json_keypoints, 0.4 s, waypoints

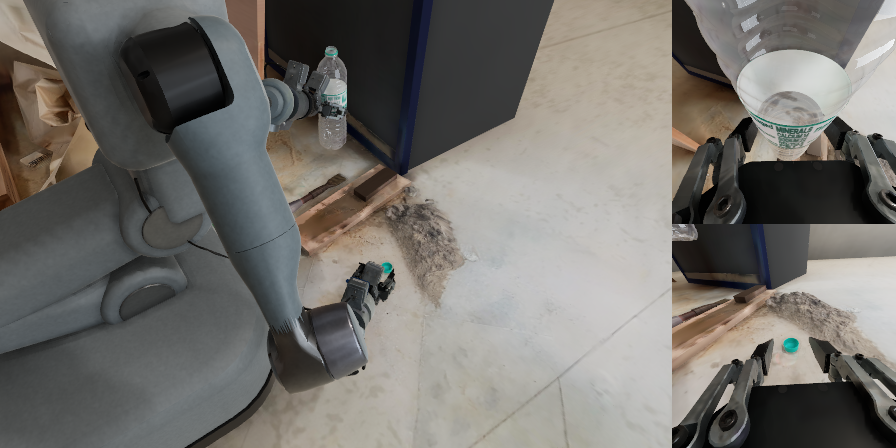R 374 -145 49, 80 48 -36, 52 -86 0, 52. L 465 210 299, 77 35 -53, 42 -91 1, 77. Camera -120 -661 993, 38 56 -74, 83 -56 0
{"right": {"points": [277.8, -203.4, 92.3, 354.9, -114.3, 49.5, 392.4, -176.2, 49.2]}, "left": {"points": [372.5, 167.3, 362.1, 485.5, 165.8, 299.0, 445.0, 253.6, 298.5]}}

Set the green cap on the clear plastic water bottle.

{"right": {"points": [306.7, -187.3, 53.8, 383.9, -98.4, 10.7, 421.3, -160.5, 10.6]}, "left": {"points": [372.4, 167.1, 361.9, 476.6, 184.5, 298.7, 453.5, 234.5, 298.4]}}
